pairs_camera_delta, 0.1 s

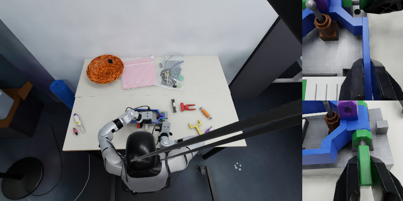R 78 160 1054, -1 -53 85, 99 9 7, 10. L -2 145 1056, 71 37 60, -5 88 -48, 6. Camera 1046, -2 -49 -87

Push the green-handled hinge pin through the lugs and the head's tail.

R: position x=+1 y=-2 z=+1 rotation rx=+0.0 ry=+1.0 rz=-0.6 grip=-10 | L: position x=+0 y=+0 z=+0 rotation rx=+0.0 ry=-0.1 rz=+0.0 grip=-6
